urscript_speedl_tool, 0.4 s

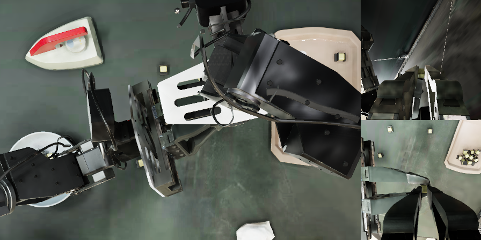R 58 591 61, 0 100 0, 98 0 22, 12. L 55 610 56, 89 -28 36, -20 47 86, 17. Camera 861, 0 100 7, 100 0 0

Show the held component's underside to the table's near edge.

speedl(in_tool([-0.001, 0.000, 0.000, 0.00, 0.00, 0.00]), a=5) # right
rq_move(129) # right
speedl(in_tool([0.001, 0.001, 0.000, 0.00, 0.00, 0.00]), a=5) # left
rq_move(230) # left
